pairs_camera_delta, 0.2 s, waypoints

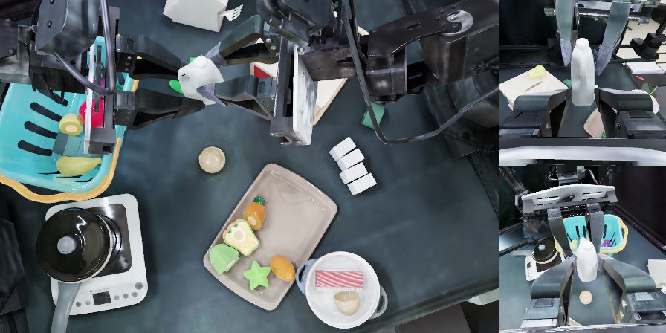R -40 -92 405, -92 0 39, 11 -95 28, 24. L -61 -82 435, 92 3 38, 9 95 -29, 25. Camera 707, 0 -17 -99

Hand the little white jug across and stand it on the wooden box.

R: position x=-1 y=+1 z=+3 rotation rx=+0.2 ry=+0.3 rz=-0.3 grip=+28 | L: position x=+0 y=-1 z=-3 rotation rx=+0.1 ry=+0.2 rz=+0.0 grip=-25
